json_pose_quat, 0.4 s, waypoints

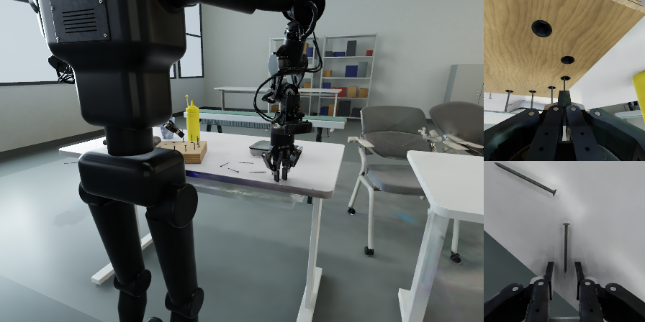R 236 -369 13, 0 0 -100, 75 -66 0, 25. L 387 126 77, 47 -53 -70, 75 66 0, 2. Camera -575 -596 339, 87 39 -31, 41 -91 0
{"right": {"position": [0.236, -0.369, 0.013], "rotation": [0.001, 0.911, 0.413, 0.001], "gripper": 0.025}, "left": {"position": [0.387, 0.126, 0.077], "rotation": [0.352, 0.379, 0.841, -0.158], "gripper": 0.002}}

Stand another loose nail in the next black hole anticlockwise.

{"right": {"position": [0.234, -0.367, 0.015], "rotation": [-0.003, 0.911, 0.413, 0.000], "gripper": 0.014}, "left": {"position": [0.385, 0.125, 0.076], "rotation": [0.352, 0.380, 0.841, -0.159], "gripper": 0.020}}
